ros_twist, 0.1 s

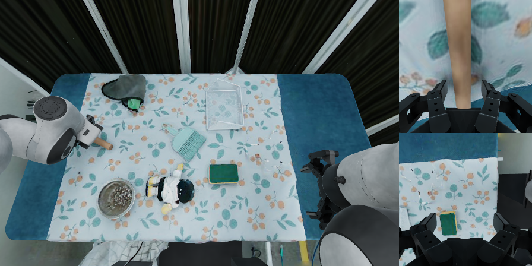R 333 -254 306, 1 0 -100, -100 1 -1, 85. L 550 472 22, 14 31 -94, -90 43 1, 52. Camera 286 -9 746, 37 1 -93, 4 -100 0

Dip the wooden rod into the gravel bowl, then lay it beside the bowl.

right_twist: {linear: {x: 0.000, y: 0.000, z: 0.000}, angular: {x: 0.00, y: 0.00, z: 0.00}}
right_gripper: {position: 0.085}
left_twist: {linear: {x: 0.000, y: -0.003, z: 0.000}, angular: {x: 0.00, y: 0.01, z: 0.03}}
left_gripper: {position: 0.052}
